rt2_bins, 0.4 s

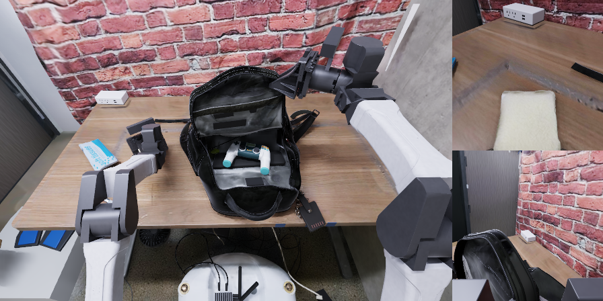R 574 -120 334, 51 86 0, 85 -51 7, 22. L 660 334 10, 77 51 -37, 55 -83 0, 74. Camera 51 24 632, 69 -1 -73, -3 -100 -2

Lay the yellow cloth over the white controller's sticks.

0 128 128 128 128 128 128 191 128 128 128 127 128 128 45
